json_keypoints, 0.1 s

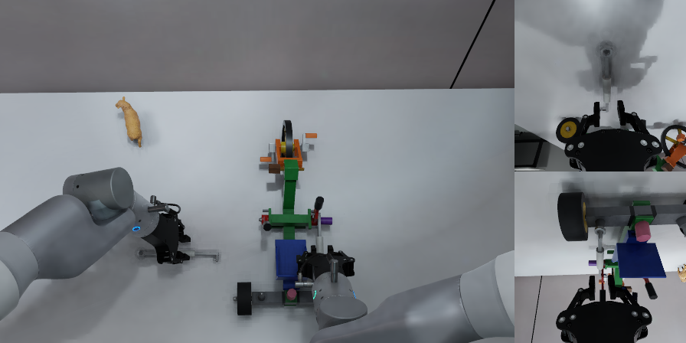R 424 -24 105, 65 0 -76, -1 100 -2, 20. L 456 217 39, 0 -34 -94, 100 1 0, 27. Camera 110 81 1052, 44 0 -90, 1 -100 0
{"right": {"points": [345.3, -23.4, 196.3, 423.9, -43.9, 105.8, 423.5, -3.9, 105.2]}, "left": {"points": [456.5, 257.6, 152.1, 479.8, 217.1, 39.2, 433.2, 216.7, 39.3]}}

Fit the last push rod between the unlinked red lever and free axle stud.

{"right": {"points": [345.3, -23.5, 196.1, 423.9, -44.2, 105.6, 423.4, -4.1, 104.9]}, "left": {"points": [456.1, 251.1, 134.3, 478.9, 210.2, 21.4, 431.8, 210.0, 21.7]}}
